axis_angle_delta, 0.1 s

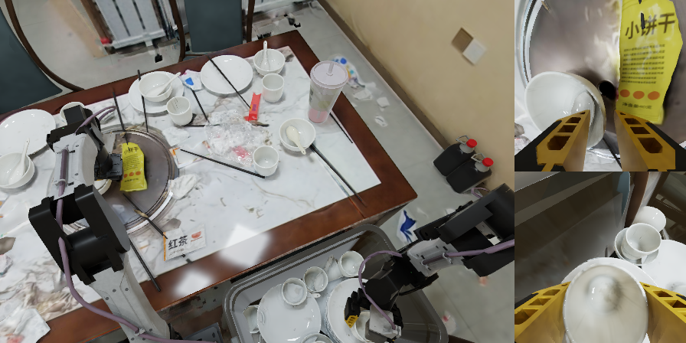R -122 -59 230, -52 50 -69, 70 72 0, 73. L 501 435 361, 19 16 -97, -24 -95 -21, 30. Camera -9 201 1100, 43 -18 -88, -39 -92 0

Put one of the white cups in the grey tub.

right position: 0.2 -0.2 -0.3; rotation: -0.39 -0.85 -0.37 1.1; gripper: 9.2
left position: 0.0 0.0 0.0; rotation: -0.74 0.02 0.67 0.1; gripper: 0.0
